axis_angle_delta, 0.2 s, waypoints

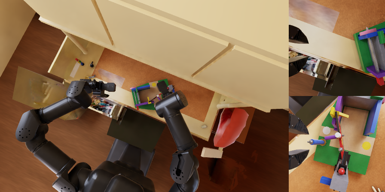R 520 -68 189, 0 0 -100, 75 -66 0, 33. L 444 334 146, 1 -18 -98, -95 -32 5, 28. Camera 413 46 1126, 11 4 -99, 38 -93 0

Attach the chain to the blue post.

right position: 0.0 0.0 0.0; rotation: 0.39 -0.34 0.85 0.1; gripper: 3.4
left position: 0.1 1.6 -0.1; rotation: 0.37 -0.32 -0.87 2.3; gripper: 2.8
